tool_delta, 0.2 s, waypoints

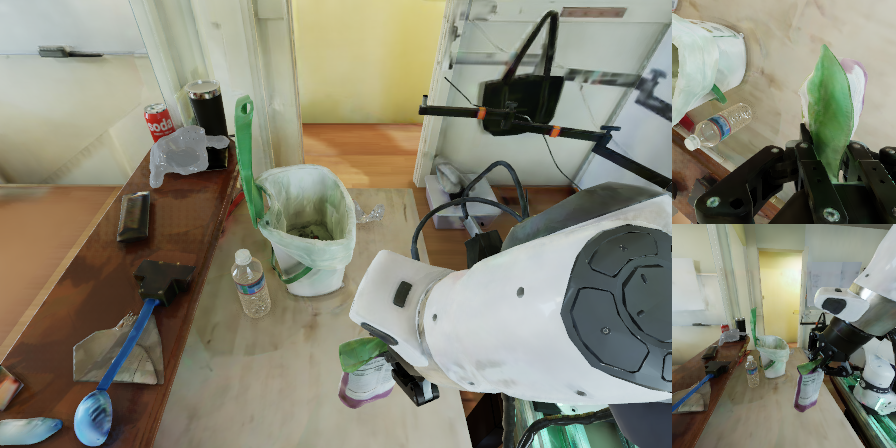R 60 432 226, -21 89 42, 30 46 -84, 21. Camera 726, 0 69 72, 100 0 0

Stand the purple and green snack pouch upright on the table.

R508534512500494482479
